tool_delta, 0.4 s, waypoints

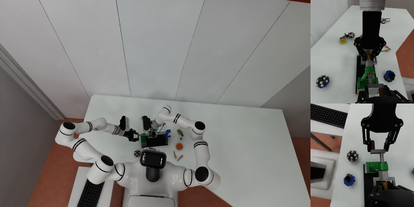R 0 1266 493, -25 97 -4, -12 1 99, 17. L -102 1261 470, 64 77 6, 12 -1 -99, 40. Camera 1423, 2 86 51, 100 -3 0

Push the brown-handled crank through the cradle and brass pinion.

R500500500500500500483 L504500503500500500460
